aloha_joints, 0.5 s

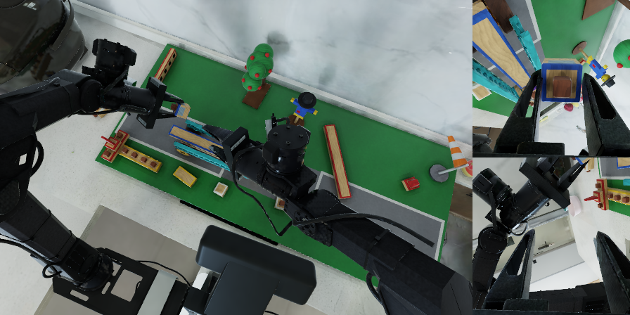R joints 55 110 -84 -13 14 80, 330 127 265, 25 91 -34, -29 -26 -92, 53. L joints 4 93 -73 22 -32 -78, 405 264 179, 43 -51 -75, 82 -14 56, 31. Camera 179 19 740, 27 10 -96, 35 -94 0
[0.064, 1.629, -1.266, 0.384, -0.566, -1.363, 0.31, 0.956, 1.923, -1.474, -0.231, 0.239, 1.392, 0.52]

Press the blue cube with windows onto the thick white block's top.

[0.191, 1.736, -1.487, 0.645, -0.412, -1.168, 0.00, 0.995, 1.876, -1.370, -0.308, 0.217, 1.143, 0.53]
